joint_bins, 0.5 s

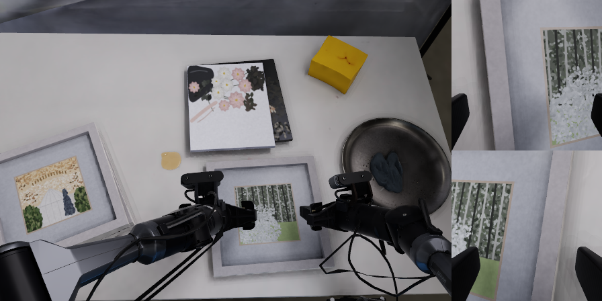R joints -3 76 -18 59 29 -67, 224 -249 56, 41 35 -84, 18 -94 -31, 80. L joints -64 104 -58 20 27 -76, 222 -34 62, 34 -27 -90, -7 -96 26, 100. Camera 1 3 860, 42 -6 -91, -5 -100 4

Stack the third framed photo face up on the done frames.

129 151 135 185 120 64 200 127 142 132 147 112 107 255
